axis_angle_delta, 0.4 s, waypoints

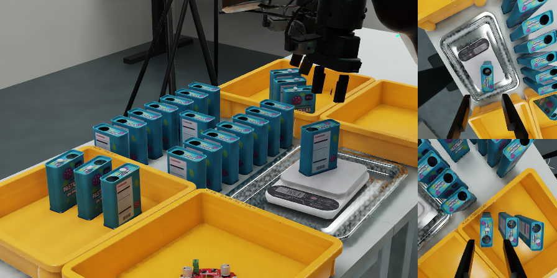R 397 -270 159, 24 29 -93, 79 -62 1, 49. L 192 -33 205, 12 33 -94, 94 -34 1, 49. Camera -419 1098 668, 57 -71 -41, -78 -62 0

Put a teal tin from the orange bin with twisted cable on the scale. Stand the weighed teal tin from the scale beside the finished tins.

right position: -0.8 -0.2 -5.8; rotation: -0.27 0.95 0.16 0.4; gripper: 5.0
left position: 0.1 0.8 -6.8; rotation: 0.94 -0.26 0.24 1.9; gripper: 5.0
